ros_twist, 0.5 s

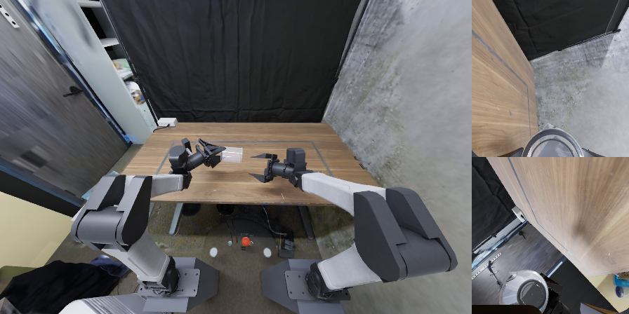R 389 -48 177, 52 76 -40, -70 10 -71, 74. L 434 86 208, 69 -73 0, -15 -14 98, 65. Camera 4 15 642, 69 2 -73, 2 -100 -1

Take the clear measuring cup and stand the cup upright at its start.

right_twist: {linear: {x: 0.000, y: 0.000, z: 0.000}, angular: {x: 0.00, y: 0.00, z: 0.00}}
right_gripper: {position: 0.073}
left_twist: {linear: {x: -0.001, y: 0.000, z: -0.001}, angular: {x: 0.02, y: 0.00, z: -0.01}}
left_gripper: {position: 0.054}
